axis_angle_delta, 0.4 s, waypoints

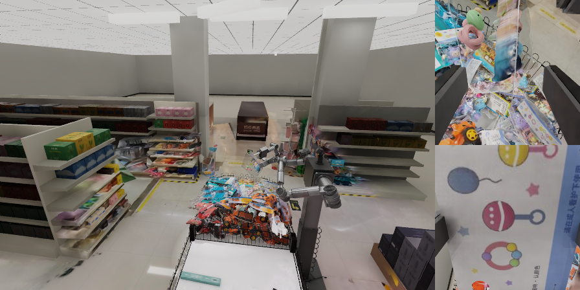R 583 -336 633, 82 51 -26, 3 -50 -87, 70. L 502 -182 624, 36 -77 -53, -78 -56 27, 45. Camera 668 1935 1596, 14 -93 -34, -99 -15 0

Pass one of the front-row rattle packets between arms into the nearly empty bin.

right position: 0.0 0.0 0.0; gripper: 5.5
left position: -1.1 -1.5 -0.4; rotation: 0.20 -0.58 -0.79 2.6; gripper: 4.5
